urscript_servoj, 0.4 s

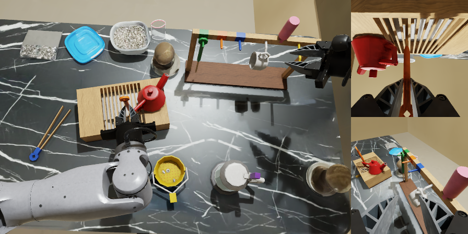R joints 13 -19 -26 -72 68 6 60, 509 -301 292, 40 71 -57, 87 -50 0, 32. L joints 56 -48 -8 -123 115 4 -89, 412 118 157, 88 17 -43, -19 98 -2, 10. Camera 164 3 854, 30 -3 -95, 3 -100 4
servoj([0.2245, -0.3316, -0.4593, -1.2545, 1.1955, 0.1075, 1.0417]) # right
rq_move(158) # right
servoj([0.9800, -0.8389, -0.1405, -2.1509, 2.0092, 0.0653, -1.5504]) # left
rq_move(223) # left

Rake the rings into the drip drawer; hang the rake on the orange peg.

rq_move(156) # right
servoj([1.0359, -0.8454, -0.1921, -2.1524, 2.0358, 0.0335, -1.5361]) # left
rq_move(255) # left
